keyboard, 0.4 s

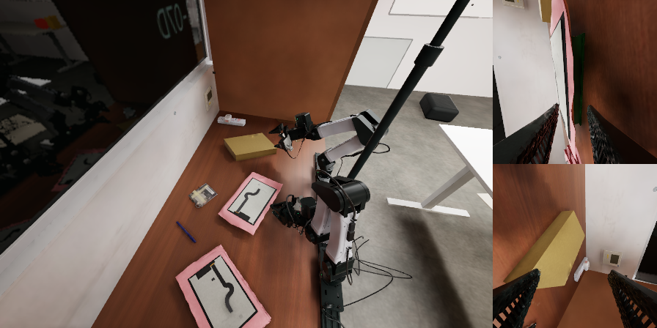R 152 688 836, -88 43 20, -40 -90 17, 89. L 126 787 456, -73 39 56, 31 92 -23, 37. Camera 835, 0 73 69, 100 0 0

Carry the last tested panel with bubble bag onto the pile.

L> a20 f1 w16
